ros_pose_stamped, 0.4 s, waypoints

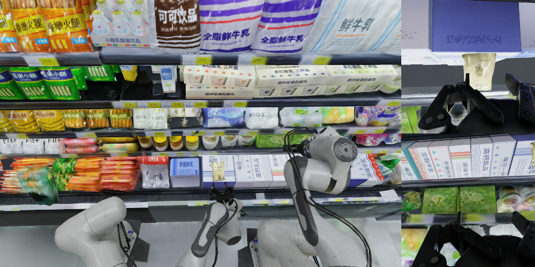R 350 -425 605, 48 -1 -88, -3 100 -2, 87. L 300 -126 220, 89 18 -42, -18 98 3, 65. Camera -134 -28 1462, 52 2 -85, 7 -100 2
right_pose: {position: {x: 0.3498, y: -0.4251, z: 0.6048}, orientation: {x: -0.017, y: 0.969, z: -0.008, w: 0.248}}
right_gripper: {position: 0.0870}
left_pose: {position: {x: 0.2997, y: -0.1260, z: 0.2201}, orientation: {x: -0.069, y: 0.840, z: 0.061, w: 0.535}}
left_gripper: {position: 0.0650}

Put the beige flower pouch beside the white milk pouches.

left_pose: {position: {x: 0.3077, y: -0.1299, z: 0.2181}, orientation: {x: -0.074, y: 0.841, z: 0.051, w: 0.534}}
left_gripper: {position: 0.0652}
